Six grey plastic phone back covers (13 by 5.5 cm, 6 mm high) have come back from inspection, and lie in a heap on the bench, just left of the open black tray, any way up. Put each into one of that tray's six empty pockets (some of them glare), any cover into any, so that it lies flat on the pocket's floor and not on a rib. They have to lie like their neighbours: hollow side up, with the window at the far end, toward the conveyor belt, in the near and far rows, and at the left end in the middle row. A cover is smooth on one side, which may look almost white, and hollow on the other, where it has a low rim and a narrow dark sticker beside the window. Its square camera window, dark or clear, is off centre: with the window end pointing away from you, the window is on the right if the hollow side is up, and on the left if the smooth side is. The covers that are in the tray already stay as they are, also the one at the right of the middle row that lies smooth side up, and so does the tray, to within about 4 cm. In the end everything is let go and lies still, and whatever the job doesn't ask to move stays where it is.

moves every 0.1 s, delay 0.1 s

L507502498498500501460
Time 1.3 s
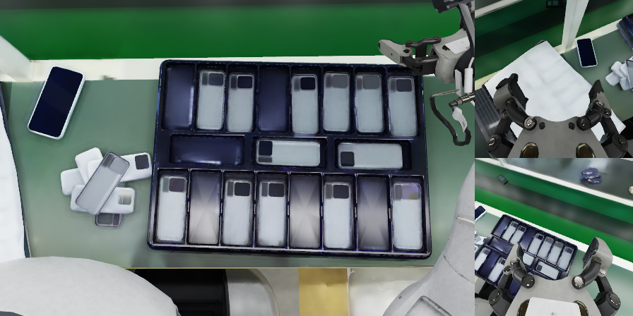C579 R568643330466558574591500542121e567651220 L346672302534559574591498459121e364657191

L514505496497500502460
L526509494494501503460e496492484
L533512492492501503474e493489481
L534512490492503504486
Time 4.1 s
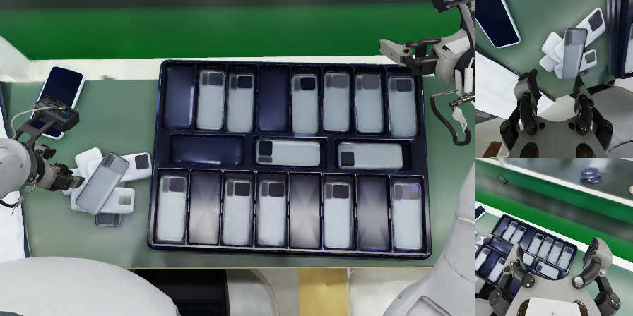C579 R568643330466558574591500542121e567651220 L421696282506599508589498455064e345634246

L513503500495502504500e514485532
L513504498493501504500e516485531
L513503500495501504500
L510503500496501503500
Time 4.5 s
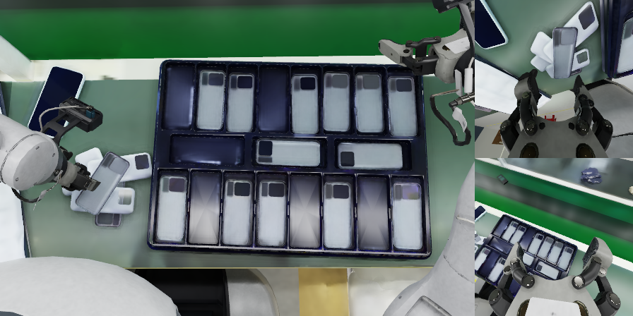C579 R568643330466558574591500542121e567651220 L426697281501600500589499454064e351629258

L509502499496501502500
L507502500497500502500
L504501500
L504501499498500501500e506488512
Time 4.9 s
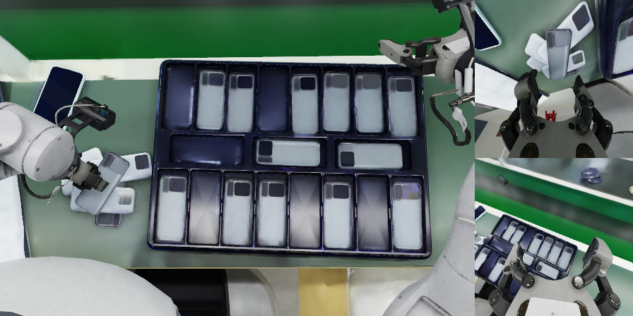C579 R568643330466558574591500542121e567651220 L429698280499600496588499453064e356627263

L505502499497500501500e508486515
L505501502497501502500
L503501501
hold
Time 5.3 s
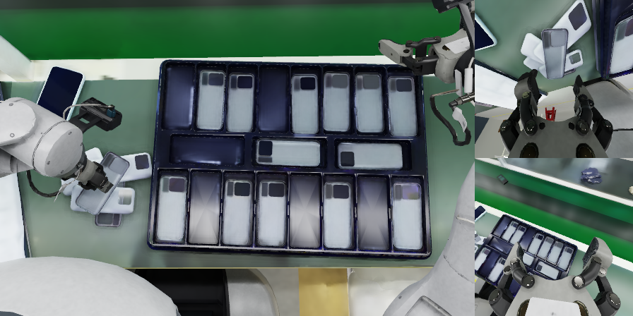C579 R568643330466558574591500542121e567651220 L431698280497600492588498453064e358624267

Le502493505
Le502493505
L500500502
hold
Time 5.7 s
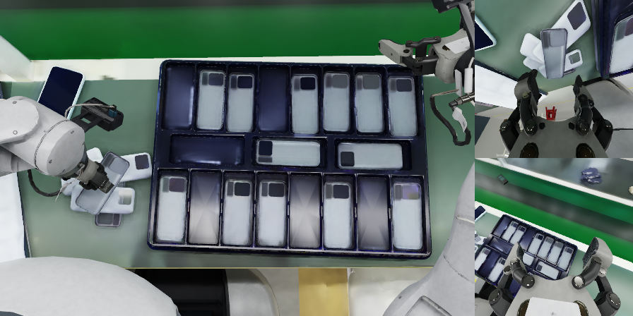C579 R568643330466558574591500542121e567651220 L431698280497600492588499453064e359623268

hold
hold
hold
hold
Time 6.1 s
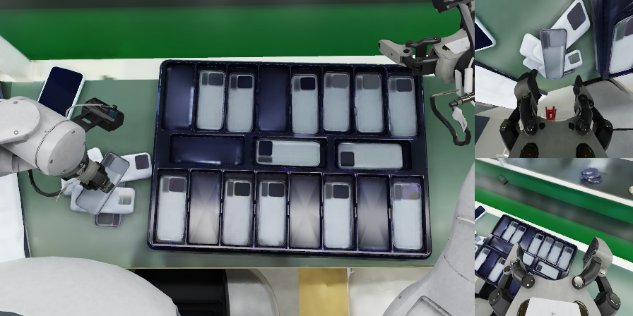C579 R568643330466558574591500542121e567651220 L431699280497600491588498453064e359623268

hold
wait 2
L498504498500500501500
L497509496501500502500
L494518492502500502500
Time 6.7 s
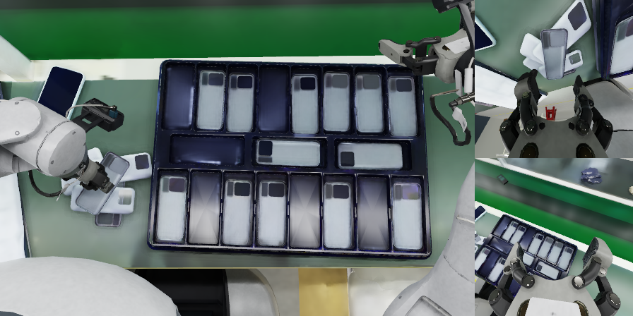C579 R568643330466558574591500542121e567651220 L430700280496600492588500453064e359622268

L493523489501501502500e500499501
L494517489e501495503
L494513495501501502500
L496512497
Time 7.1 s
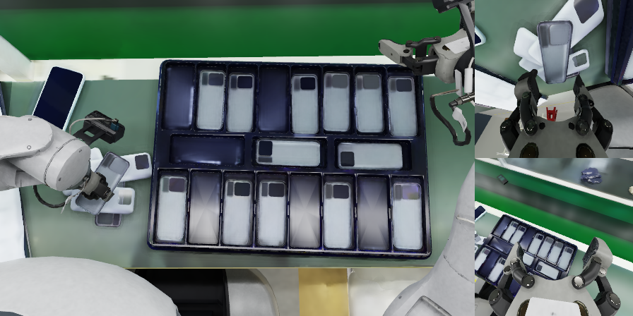C579 R568643330466558574591500542121e567651220 L428707277494600494588503453064e359623268

L496513494
L497509495500500501500
L498508497e503498503
L499508498e503498503
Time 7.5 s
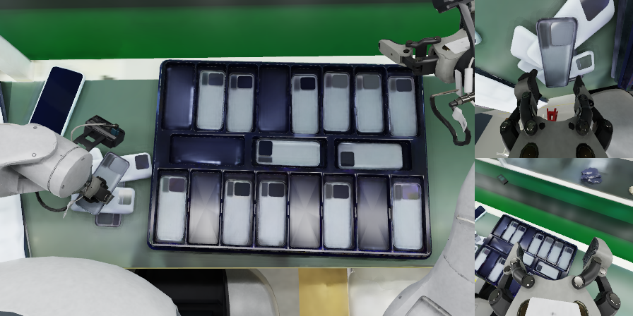C579 R568643330466558574591500542121e567651220 L428711275493600495588503453064e359624268

L498507500
L499505499
L500506498
L500507498
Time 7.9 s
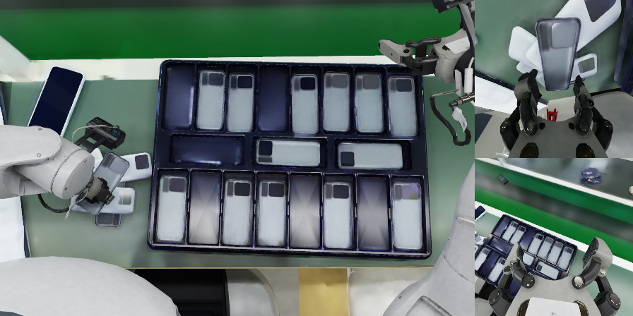C579 R568643330466558574591500542121e567651220 L427713276493600495588504453064e360624268

L499505498
L500503498
L500502498
L500502498500500500478
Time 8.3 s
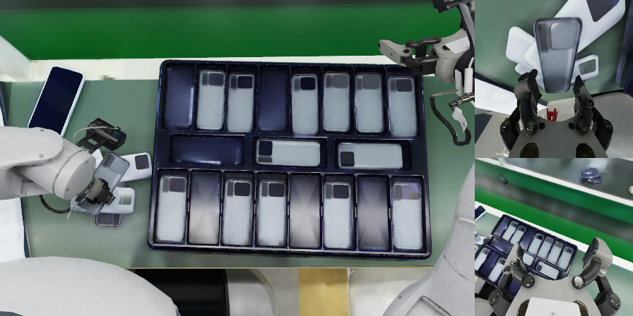C579 R568643330466558574591500542121e567651220 L427714275493600495588504453064e360624268

L500502499500500500478
L500501499500500500486
L500501499500500500491
L500501499499500500491
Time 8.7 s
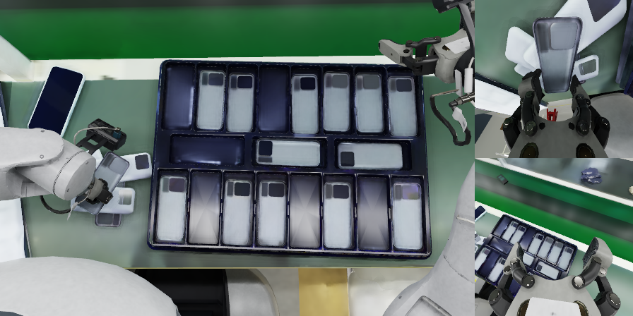C579 R568643330466558574591500542121e567651220 L427714275493600495588504453052e360624268

L500501499499500500491
hold
L500494499
L500488499
L504478506
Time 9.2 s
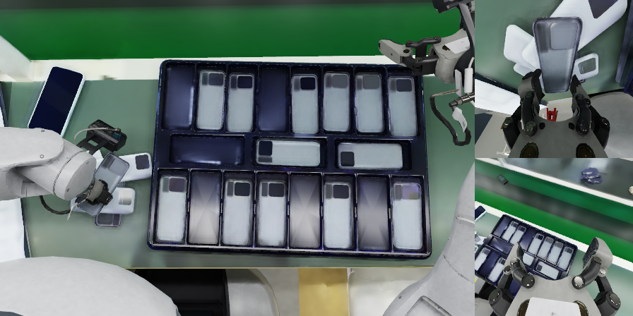C579 R568643330466558574591500542121e567651220 L427713274492600494588504452052e360624268

L508472513502498499490
L518478523503496498490
L524486527502495498490
L523491527501494499490
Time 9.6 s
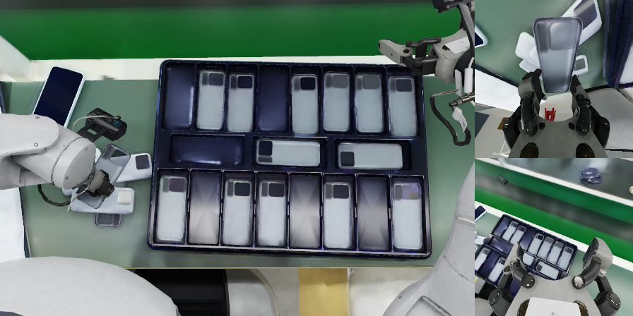C579 R568643330466558574591500542121e567651220 L433706280494600495590503457052e363621271

L523494528501494498490e521494513
L524496529502493498490e522495513
L524496532503493499490
L517496521501496499490
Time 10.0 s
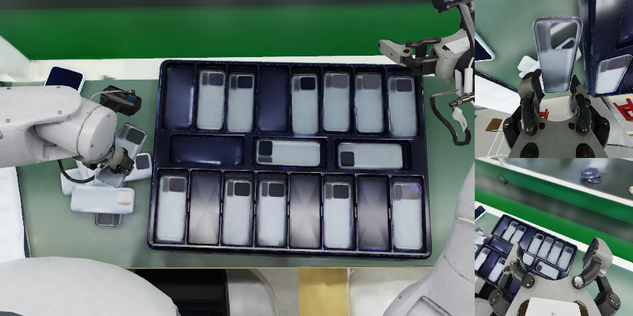C579 R568643330466558574591500542121e567651220 L442705290496600495594502465052e372620275

L518496521501496498490
L522497525501494498490
L527496530502493498490
L518497519501495498490
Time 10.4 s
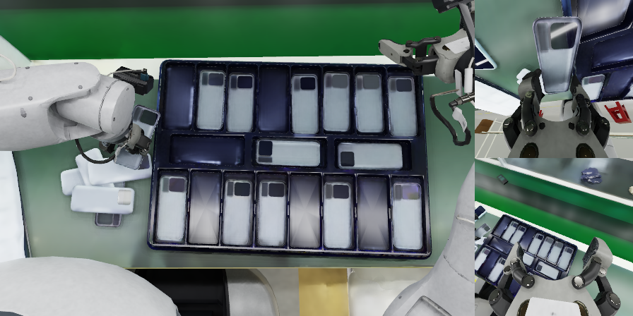C579 R568643330466558574591500542121e567651220 L450704299499600496596500472052e379621277

L517497519501494498490
L521498524501493498490e524496506
L526497529502492498490e529495506
L517496522502495499490
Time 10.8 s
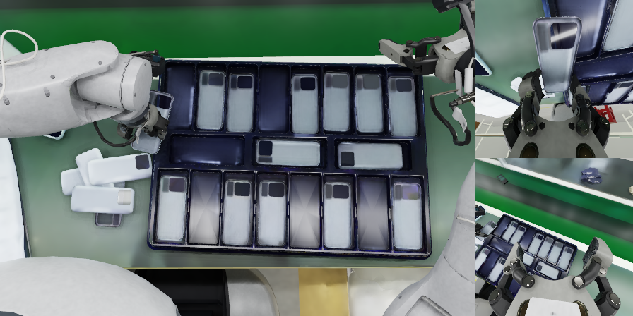C579 R568643330466558574591500542121e567651220 L458704307501600497598498481052e388621279

L514496518501495498490
L515496518501494498490
L515497517501494498490
L513498513501495499490
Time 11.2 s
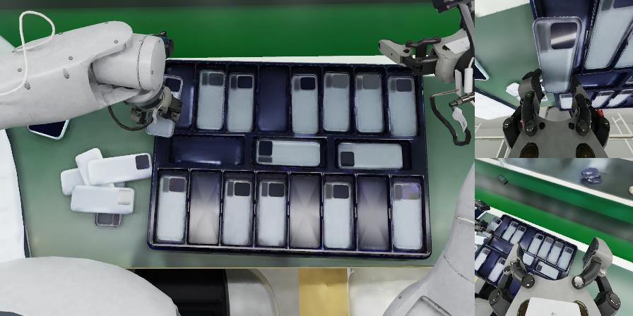C579 R568643330466558574591500542121e567651220 L464703314504600499599496489052e395621280

L510498511501496499490
L508498509501497499490
L505498505
L504499504500498499490
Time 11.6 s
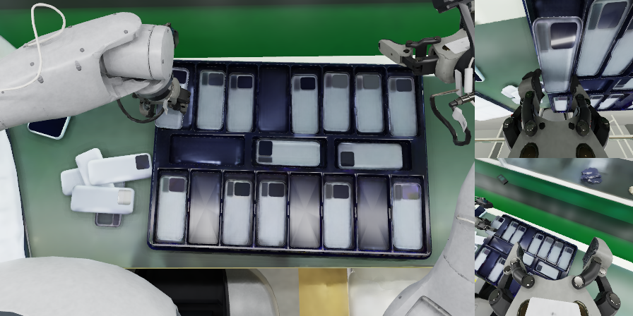C579 R568643330466558574591500542121e567651220 L466703317504600500600496493052e399621279

L505498505
L505498507500498499490
L506498506501498499490
L506498506501497499490
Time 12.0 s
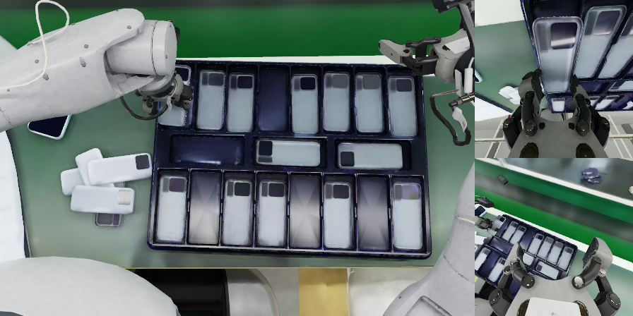C579 R568643330466558574591500542121e567651220 L468703319505600500600495495052e401622279

L504498504
L502498502
L501498502
L501498501
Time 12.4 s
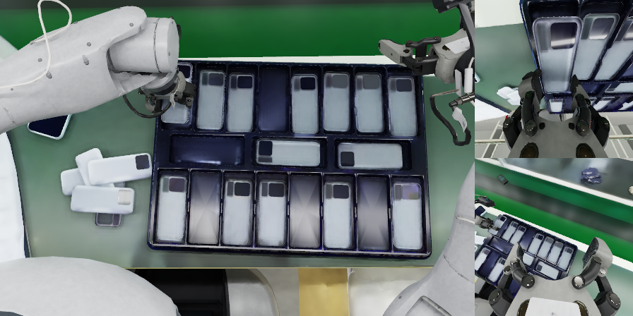C579 R568643330466558574591500542121e567651219 L469702319506600500600494497052e402622279

L501498501
L501498501
L501499501
hold
L499502502
L499506503500499499490
Re513488488 L498512503
Re517484485 L499516502499499498490
R502503498 L499515500
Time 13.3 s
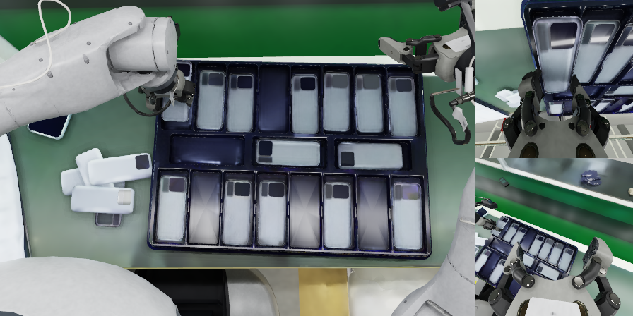C579 R568643330466558574591500541121e569649218 L469706321507600501600493498052e402623278

L499513499
Re513485488 L501509498
Re516482485 L501506499
R501503499 L500503500500501500514
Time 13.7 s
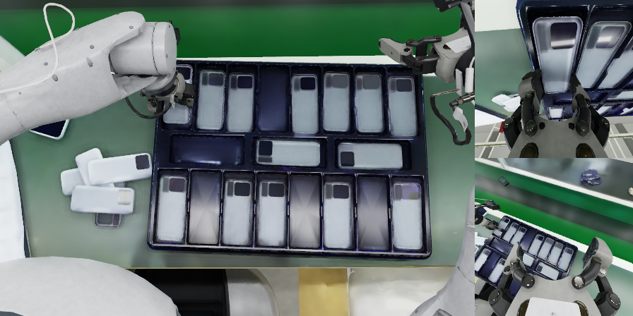C579 R568643330466558574591500542121e572646215 L469709321508600500600492499052e403625277

L500501500500501500507
L500501499
hold
hold
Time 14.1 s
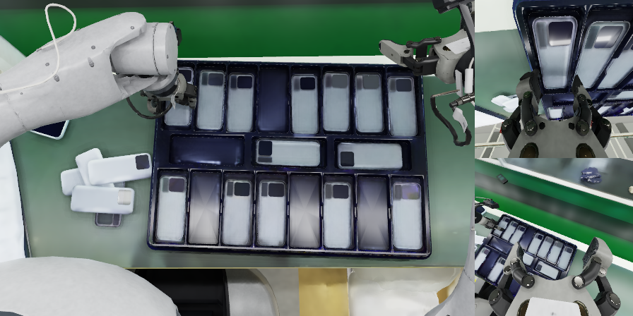C579 R568643330466558574591500542121e573644213 L469709321508600500600492498058e403626277

hold
hold
R493503497500497500460 L499495500
R487507494500495499460 L499489500
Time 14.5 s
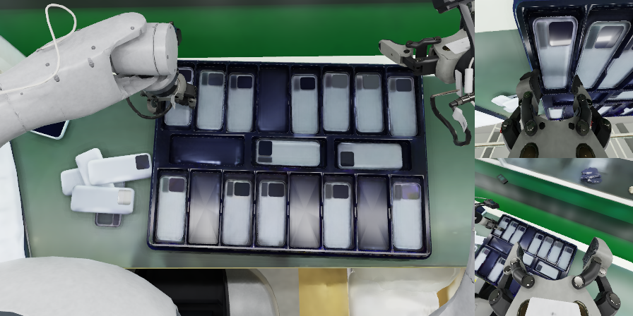C579 R567644329465558574590500543110e574644212 L469709320508600500600492498058e403625278

R479514490499492499460 L497482498500501501505
R473518487499489499478e502497487 L496478495501503500505
R474518487499489499490e504495487 L496480495501504500500
R475520485498488498500 L491486488501507500500
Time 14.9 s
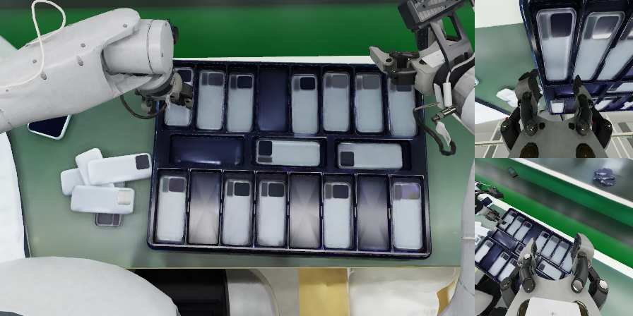C579 R558650325457559568584499554070e573644209 L467702318507600500600493495063e398622279

R472520485498487498500 L487491481501510501500
R472520486498487498500 L484495479501511501500
R472520486499487498500 L483497477501512501500
R472521486499486498500 L482498474501514501500
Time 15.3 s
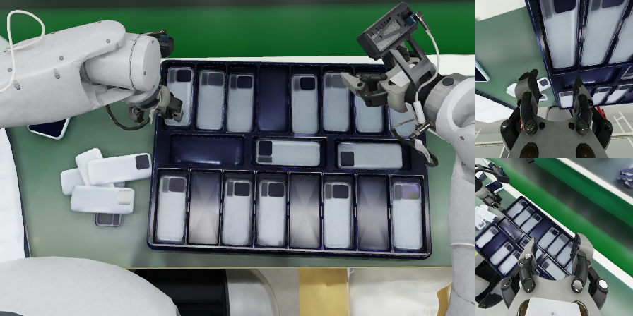C579 R547657320447562558572497569070e574643207 L461700310506600500598494480063e388620279

R476519488499488499500e504495498 L484499477501513500500
R477519489498487499500e506492501 L484499476501514500500
R477523487498484497500 L481499474501516501500
R482517491499488498500 L486499480501512501500
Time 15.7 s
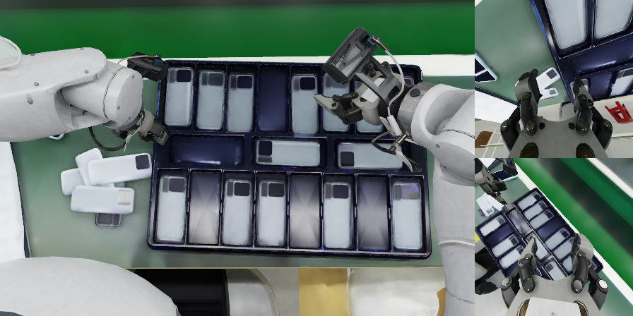C579 R536666315438565544556498583070e575642207 L454700299506600500591495460063e379619278

R483515492499487498500 L486499480501513501500
R480519490499483497500e509488513 L483499475501518501500
R480522490498481497500e520468518 L480500472501520501500
R483522490498481497500 L481500474501519501500
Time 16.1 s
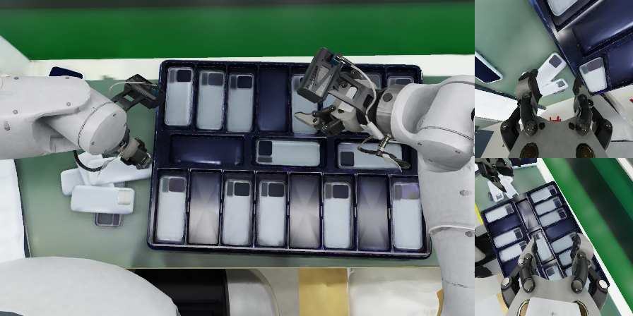C579 R527673312431566529537498593070e578636213 L447701290504600499580496440063e372616277

R489522491498481495500 L483500476502519501500
R495523490497480493500e518431541 L484499477502520501500
R499519493500482493500e508440543 L485499479501520501500
R504512496499484495500e504443540 L491499489501511501500
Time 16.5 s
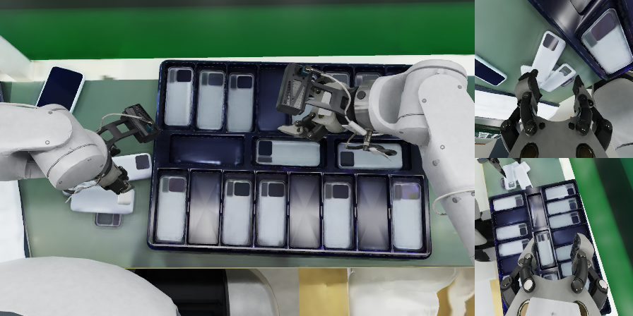C579 R519679310428568514518499598070e585619223 L440701280503600500560498420063e366612276

R508514495498482495500e497436550 L492499490501511501500
R514512496498483495500e495437548 L491499488501516501500
R519511496499484494500e493440545 L490500486501518501500
R525508498499487493500e493445536 L493500492501511501500
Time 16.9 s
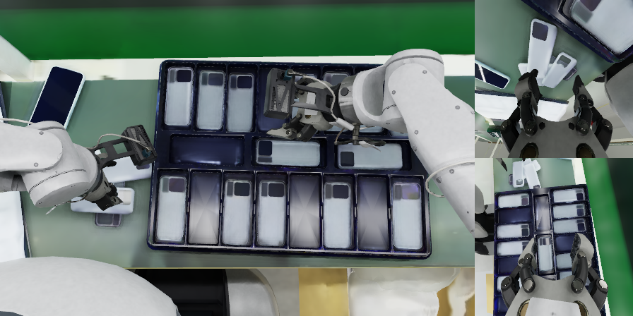C579 R514682309426567504505500600070e585611232 L437701275502600501543500410063e364609276

R530505500500491493500e494451527 L494499493501511501500
R530501502500494493500e496459518 L495499494501513500500
R525498503501497494500e497470511 L495499494501512500500
R514496505502499496500 L497499498501506500500
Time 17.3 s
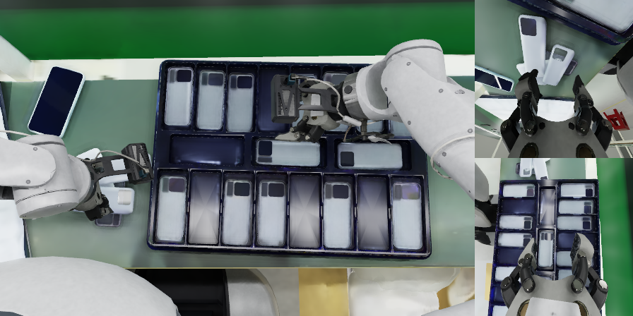C579 R520684308430571497498501600070e584602239 L434701272501600501528501404063e363607276

R502497503 L498499498501507501500
L498500497501511501500
L497500495501513501500
Re498491505 L498499496501515501500
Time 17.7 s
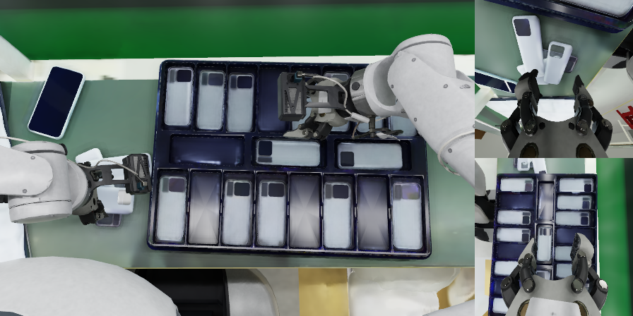C579 R521684308431572498497500600070e583598240 L433702271500600502515502401063e363606276

Re497489506 L498499497501517500500
L499499499501513500500
L499499500501508501500
L501499501501504500500
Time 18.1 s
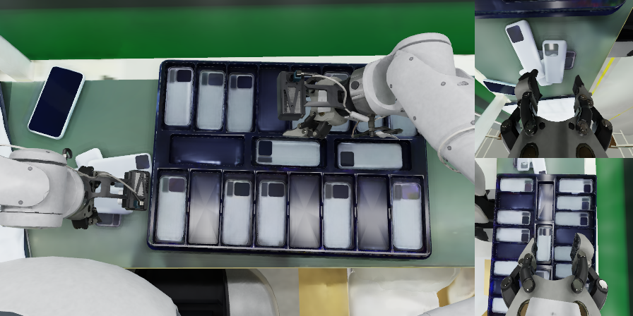C579 R521683309431572498497500600070e583597241 L432702270500600503497503400063e364604276

hold
hold
hold
hold
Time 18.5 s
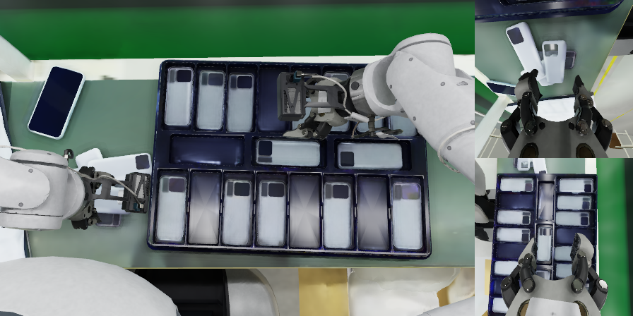C579 R521684308431572498497500600070e583596241 L432701270500600503495503400063e364603276

hold
hold
hold
L504505501
L508510502
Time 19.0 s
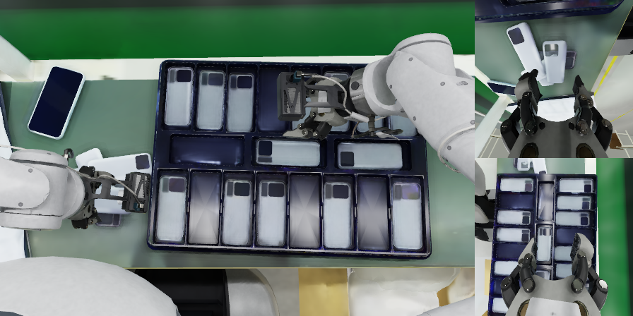C579 R521684309431572498497500600070e583596241 L433702271501600504495504400063e365604277

L512519502
L513523501
Re497490506 L510519500499500501500
Re496488507 L505516500
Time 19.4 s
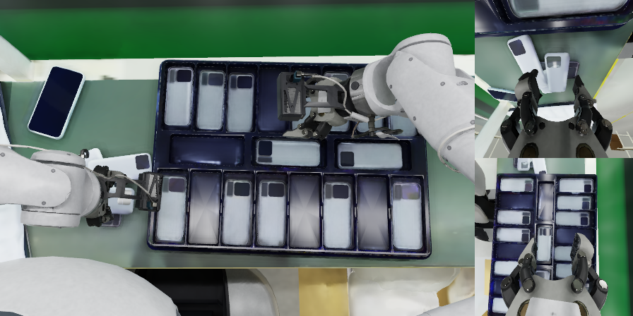C579 R521684309430571498497500600070e583596242 L437709271500600504495504400063e370608278

L503515500
L501515499e501513497
L501510498e500511497
R502501499e495488507 L500508498
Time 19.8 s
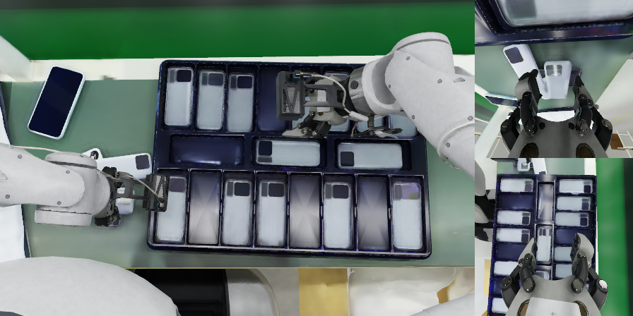C579 R521684308431572498497500600070e582593243 L438714271500600503494503400063e372612278

Re494486509 L500507500
L500507500
L500506499
L500506499
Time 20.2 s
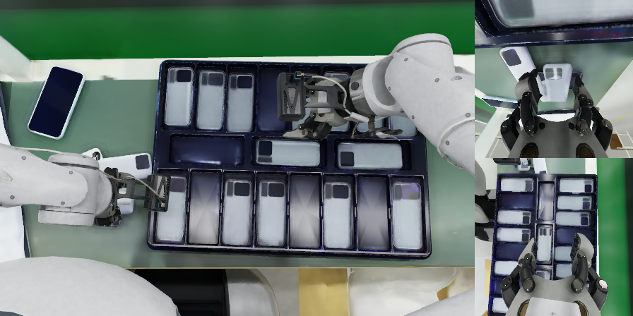C579 R521684308431572498497500600070e580590245 L438716272500600503495503400063e372614278

Re493487509 L500507499
Re492485510 L500505499
L500503499
L500502499499500500480
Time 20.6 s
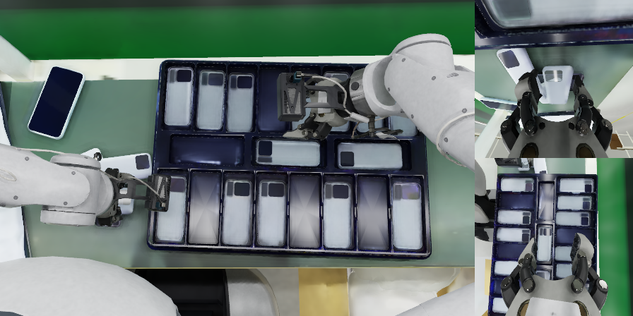C579 R521684308431572498497500600070e579588247 L438717272500600503495503400063e373614278

L500502498499500500480
Re494490507 L500502499500499500486
Re494491507 L500501499500499500491
L500501499500500500491
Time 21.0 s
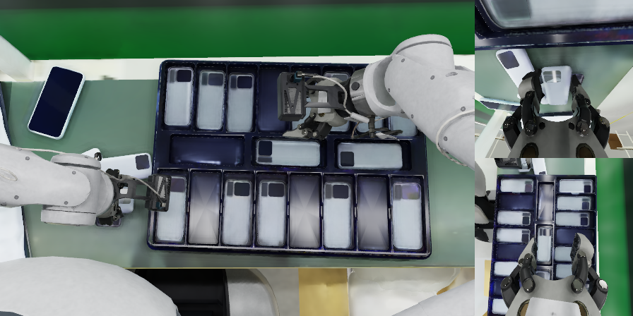C579 R521684308431572498497500600070e578586247 L438718272500600503495503400051e373615278

L500501499500500500492
hold
R492499500500500503500 L500494499
R483497500500500506500 L500488500
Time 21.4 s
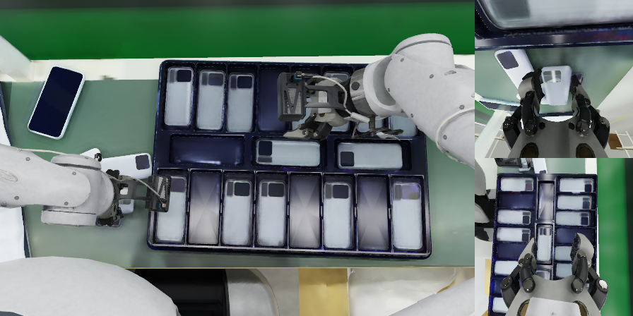C579 R520683309430571498497500600070e578586248 L438717271500600503495503400051e372614278

R472497497499500510500 L502478503500500499490
R465496496499500513500 L503471506
R468497496499500511500 L504473506501500498490
R468497496499499512500e492507513 L510473511501500493490e484491495
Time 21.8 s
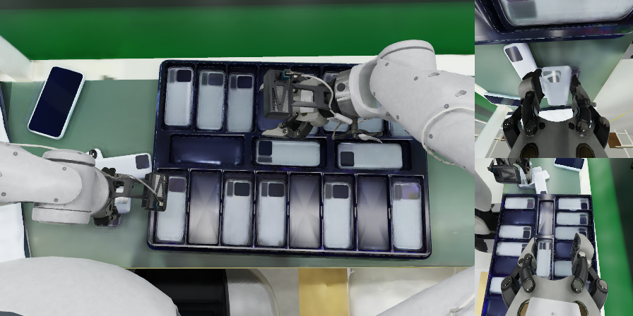C579 R509681309420560499498499600070e576589252 L439709272501600502495502400051e369610278

R464495496499499515500e491511515 L514471515500500490490e480492493
R470499496499499512500 L513475515500499491490
R474499496499500512500 L516477517500500489490
R474497497499500515500 L519476520500500485490
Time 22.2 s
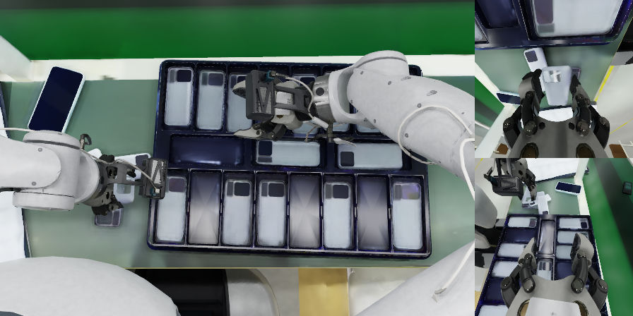C579 R496679308410543498497499600070e574593256 L444699276515599500494501400051e364608276

R478499496499500513500 L516478520501499487490
R481501496499499513500 L516478520501499487490
R480499497499499516500 L520476520500500484490
R485502497499500511500 L514481519500499488490
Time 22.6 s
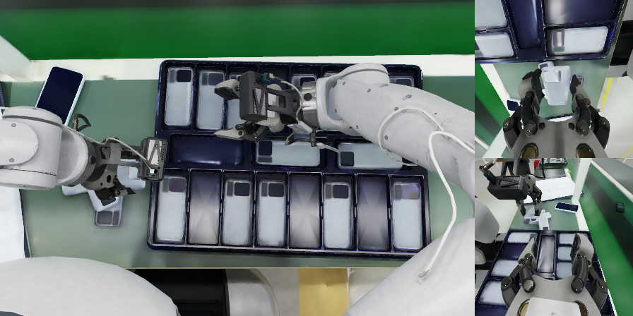C579 R487677308403522498498498600070e571600260 L452691283536593500495502400051e358606273

R489503496499500511500 L513481519500498487490
R490499498499500516500 L519477519500499483490e487508489
R493503497499499510500 L511484516500499489490e491508492
R495505497499499505500e497516500 L511486514499499488490
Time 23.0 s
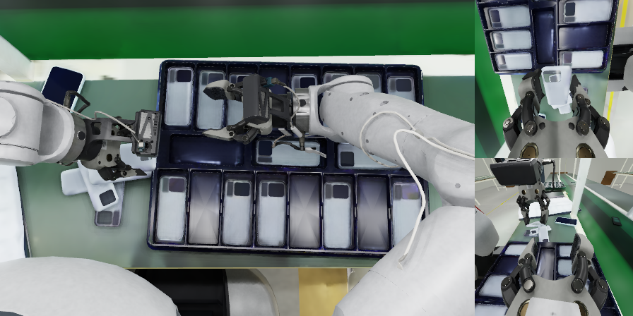C579 R484677307400507498498499600070e568608263 L458684290552586500496502400051e354607270

R497500499500500506500e499515498 L516481516499500483490
R499500499500500505500 L516479520500499481490
R500503498 L515480519500499481490
L514482517499499481490
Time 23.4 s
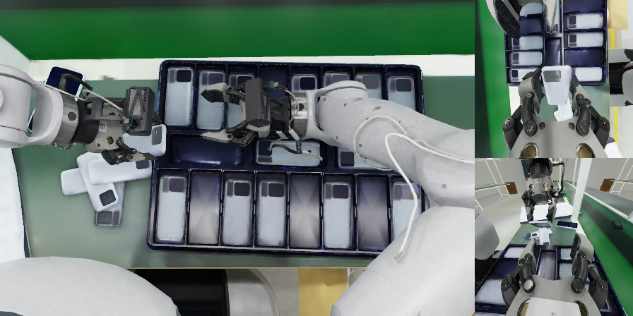C579 R483677307400501498498498600070e567612263 L465676295572569498496501400051e351610267

L512484516499499481490
L511486514499499481490e498520491
L509489512499499482490e499521491
Re504503495 L505493508499499488490
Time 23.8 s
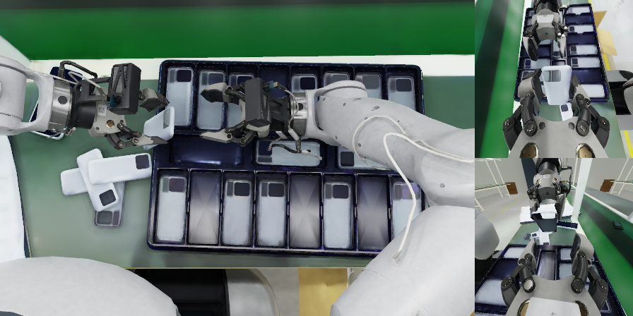C579 R483677307400501498498498600070e567612263 L470670300588547497497500400051e351616264

Re505503495 L504494506499499490490
L506492506500500488490
L505494506500500488490
L502498504499500493490
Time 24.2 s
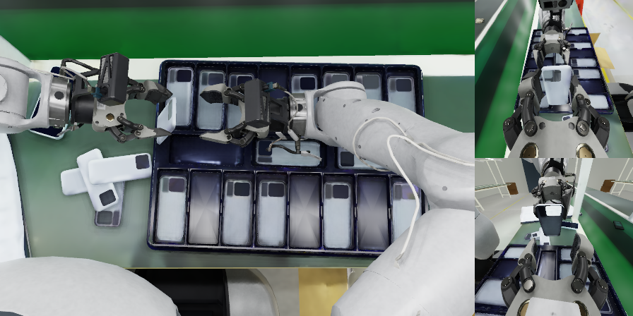C579 R483677307400501497497499600070e567613262 L472668303595532497497500400051e351621263

L502497503499500493490
L503495504500500489490
L504495504500499488490
L502498502499499493490
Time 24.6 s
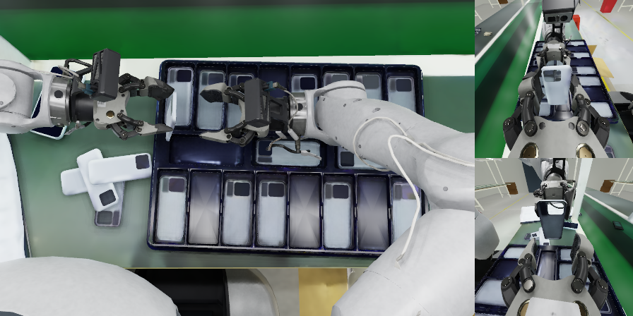C579 R483677307400501498498498600070e567613262 L473667304598519497497499400051e353625262

L502497502499500490490e506516495
Re504502495 L502495503500500485490e510521494
Re504503495 L501500503499499487490
L501501502499500492490
